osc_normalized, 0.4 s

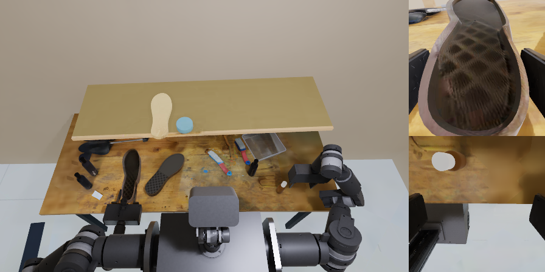R 292 -412 170, 0 2 -100, -2 -100 -2, 86. L 317 391 25, 97 2 -24, 0 -100 -8, 66. Camera -117 23 1190, 55 -1 -83, -1 -100 0

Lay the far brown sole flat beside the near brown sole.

[0.000, 0.000, 0.000, 0.000, 0.000, 0.000, -1.00, 0.001, 0.001, -0.005, -0.007, -0.010, 0.011, 0.42]
